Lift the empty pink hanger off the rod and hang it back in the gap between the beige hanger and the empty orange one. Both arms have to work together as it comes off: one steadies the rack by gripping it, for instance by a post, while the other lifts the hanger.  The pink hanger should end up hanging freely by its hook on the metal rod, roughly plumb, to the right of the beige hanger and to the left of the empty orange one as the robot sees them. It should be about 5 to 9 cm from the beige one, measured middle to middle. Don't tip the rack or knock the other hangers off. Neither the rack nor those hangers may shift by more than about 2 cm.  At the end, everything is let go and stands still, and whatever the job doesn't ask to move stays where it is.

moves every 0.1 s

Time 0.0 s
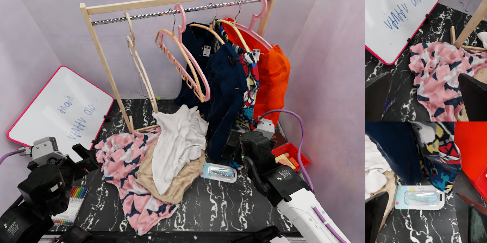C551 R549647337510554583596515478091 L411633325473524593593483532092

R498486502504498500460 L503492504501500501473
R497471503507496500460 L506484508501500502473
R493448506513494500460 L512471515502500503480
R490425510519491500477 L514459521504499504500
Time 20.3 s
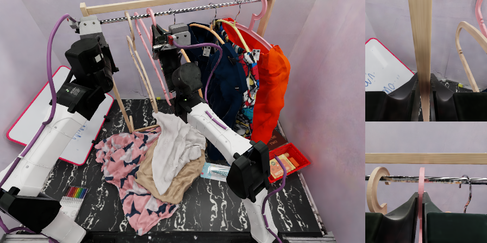C551 R477560393470432568591500540006 L432582388469501595595501531012

R488527519478500489495
R490527518477500488495
R491525515478501489495
R493524512478501489495
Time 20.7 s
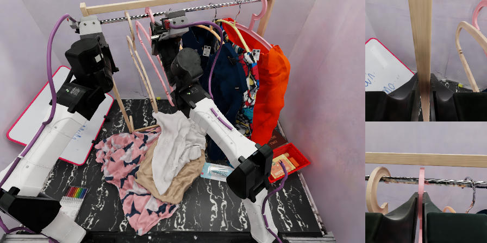C551 R476559394466444575591500541006 L432582388469501595595501531012

R495521509481501491495
R495518507484501493495
R498509501489501495495
R500500496493501498495
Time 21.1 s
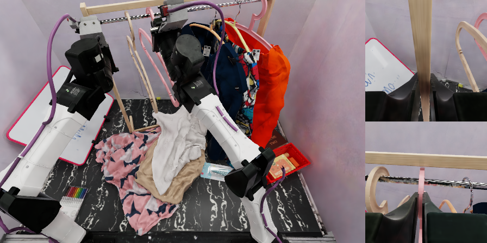C551 R476559394463454581591499541006 L432582388469501595595501531012

R499501496495501499495
R498501497496500500495
R497502498
R496505499
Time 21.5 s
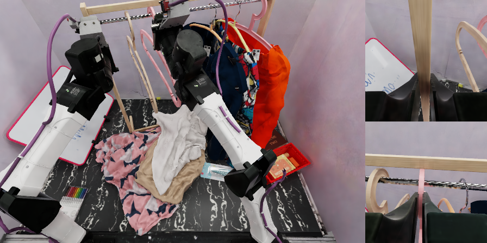C551 R477557393464456582592499540006 L432582388469501595595501531012

R494506500
R494506500
R496505501
R498504501
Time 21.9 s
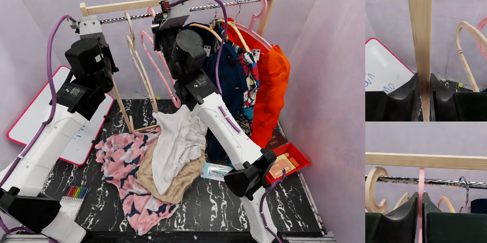C551 R477558394464457583592500540006 L432582388469501595595501531012

R498503500
R498501500
R498501499
R498501499
R498501499
R498501499
R498501499
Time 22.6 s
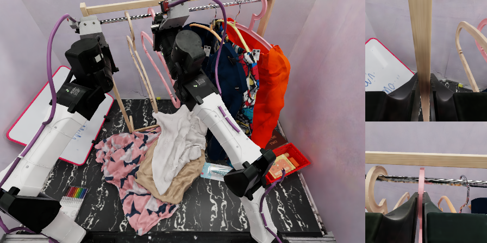C551 R477558394464457583592501540006 L432582388469501595595501531012

hold
hold
hold
hold
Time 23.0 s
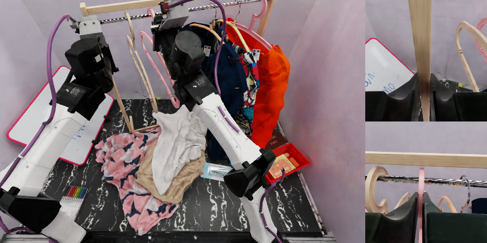C551 R477559394465457583592501540006 L432582388469501595595501531012

hold
R501501500500500499524 L501500500500500500530
R501500499500500499524 L501500499500500500530
R502500498500500499522 L501500498500500499527
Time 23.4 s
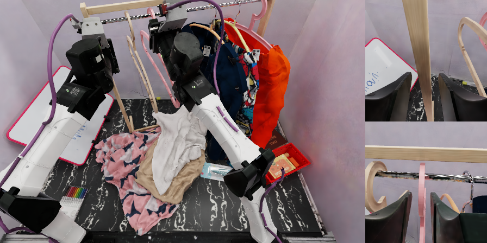C551 R476561395464459584592500540028 L432583388469502595595506531039

R505492493 L502496498503499496500
R511486481 L506493487504499495500
R517477468503501502500 L510491476504499495500
R523465457505501503500 L512490467504500495500
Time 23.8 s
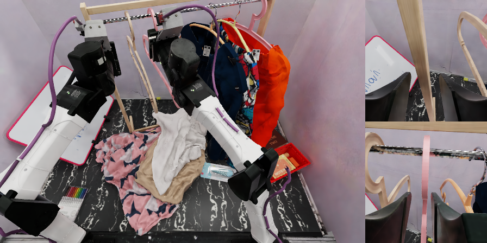C551 R475569394461467586591498540029 L434584385470504595595508530041

R527449453509500507500 L510488467505499494500
R527448458510501507500 L505489472505498494500
R524459468509502506500 L503493479504497494500
R517473479507502504500 L504499487503497495500
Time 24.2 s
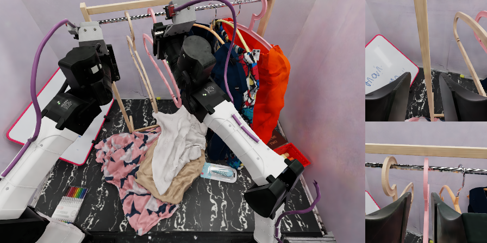C551 R481558382462461584591500541029 L436580375471501596595506529041

R512483485505502502500 L504501491502498495500
R510486488504501502500 L504501493502498495500
R512482486504501502500 L503499492503498495500
R514478483505501503500 L503498491503498494500
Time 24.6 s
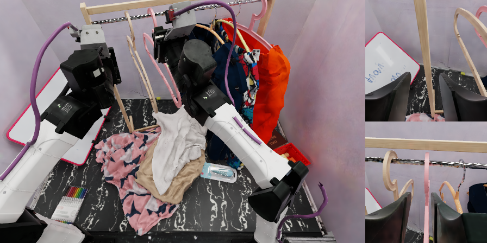C551 R481561381462463585591500541029 L437581372470502595595507530041

R515474481506501503500 L504497491504499494500
R515474480506501503500 L504496492504499494500
R513476484506502503500 L503497495504499494500
R511480489505502503500 L502498498504498494500
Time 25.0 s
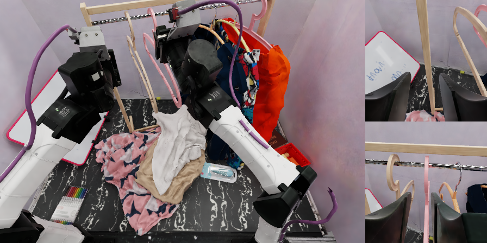C551 R483558378462462584591500541029 L438580370470502595595507530041

R509482492505502503500 L501498500503498494500
R508483494505501502500 L502499501503499494500
R508484494505501502500 L502498501503499494500
R508483493505501502500 L503498501504499494500
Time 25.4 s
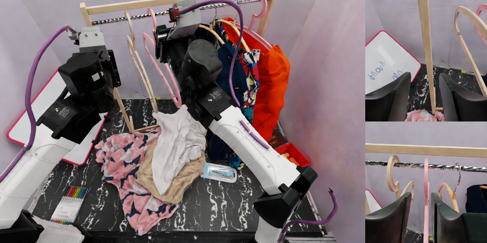C551 R483557378463461584591500541029 L437581369469502595595507531041

R508484494504501502500 L503498501504499494500
R507486494503501502500 L503498502503500495500
R505490496502501502500 L501497502503500496500
R504494498 L500498501502500497500
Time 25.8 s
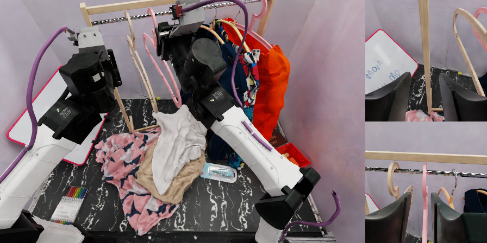C551 R484554376464458583592500540029 L438580369469501595595503531041

R502497500 L500498501
hold
hold
hold
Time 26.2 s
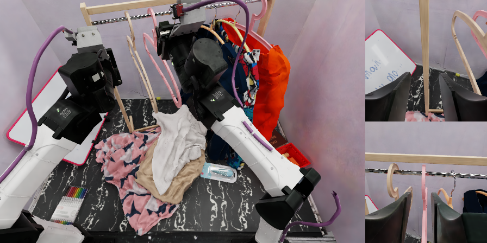C551 R485554376464457583592500540029 L438580370469501595595501531041

hold
hold
hold
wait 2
R499502501
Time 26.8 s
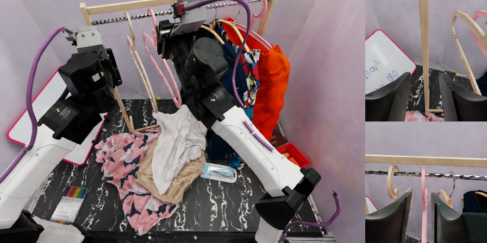C551 R485553376465457583592501540029 L438580370469501595595501531041

R499503501
R499503501
R499503501
R499503501
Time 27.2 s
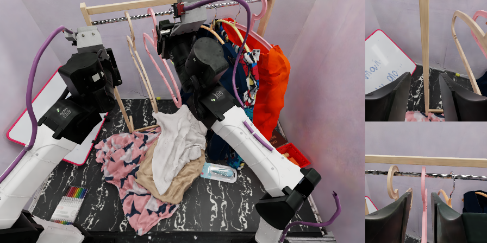C551 R485553376465457583592501540029 L438580370469501595595501531041

R499503501
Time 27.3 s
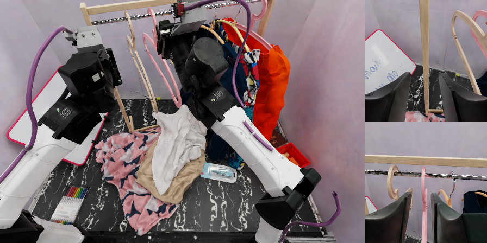C551 R485553376465457583592501540029 L438580370469501595595501531041

done
